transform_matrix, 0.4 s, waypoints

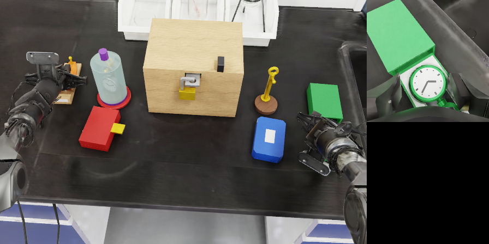R 555 -361 30, 55 -37 -75, -58 -82 -2, 63. L 705 373 49, 92 0 -40, 0 100 0, 0. Camera 17 -17 816, 56 4 -82, 7 -100 0
right matrix: 0.603 -0.577 0.551 0.555 -0.444 -0.817 -0.369 -0.361 0.663 -0.022 -0.748 0.030; gripper: 0.063
left matrix: -0.398 -0.004 0.918 0.705 -0.003 1.000 0.003 0.373 -0.918 -0.002 -0.398 0.049; gripper: 0.000

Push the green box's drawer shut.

right matrix: 0.594 -0.557 0.581 0.512 -0.487 -0.823 -0.291 -0.364 0.640 -0.110 -0.760 0.078; gripper: 0.044
left matrix: -0.397 -0.005 0.918 0.705 -0.003 1.000 0.005 0.374 -0.918 -0.001 -0.397 0.049
